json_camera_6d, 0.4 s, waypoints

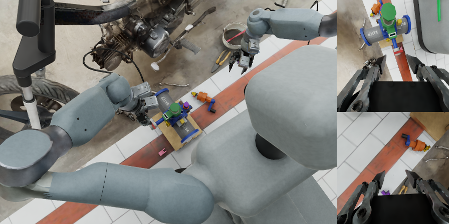R 333 -199 1329, -12 55 82, -98 -19 -2, 60. L -78 23 1077, 28 30 91, 31 87 -38, 55. Camera 1376, 0 -25 -97
{"right": {"position": [0.333, -0.199, 1.329], "rotation": [-0.145, 0.812, -0.565, -0.982, -0.187, -0.017], "gripper": 0.060}, "left": {"position": [-0.078, 0.023, 1.077], "rotation": [0.908, -0.392, -0.147, 0.313, 0.870, -0.381], "gripper": 0.055}}

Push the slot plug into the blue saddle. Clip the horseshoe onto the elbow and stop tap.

{"right": {"position": [0.392, -0.261, 1.410], "rotation": [0.300, 0.873, -0.384, -0.952, 0.297, -0.070], "gripper": 0.060}, "left": {"position": [-0.061, 0.042, 1.076], "rotation": [0.959, 0.156, -0.235, -0.200, 0.963, -0.180], "gripper": 0.060}}
